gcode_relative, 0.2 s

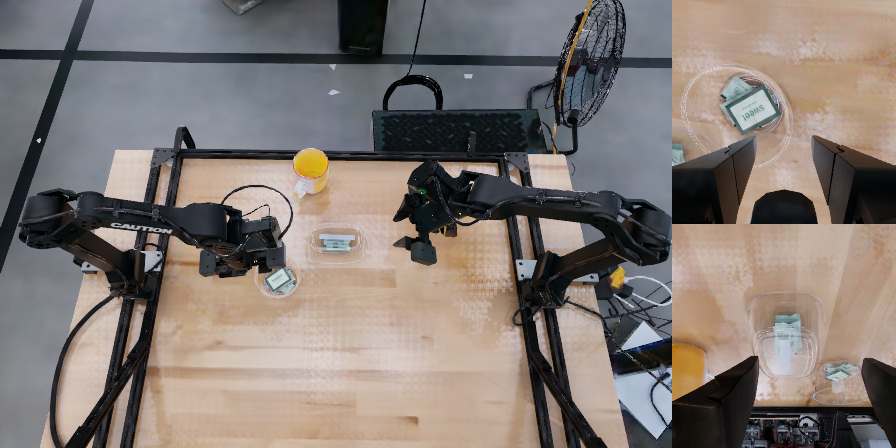R 103 -129 129, 0 57 -82, -100 1 1, 55. L 23 188 83, -1 -16 -99, -8 98 -15, 42. Camera -291 -1 1050, 41 1 -91, 2 -100 0

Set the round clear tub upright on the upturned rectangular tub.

T1 G91 G1 X0.0 Y0.0 Z0.0 A0.0 B0.0 C0.0 S56.2
T2 G91 G1 X-0.5 Y1.0 Z0.0 A0.1 B-0.1 C-0.1 S42.0
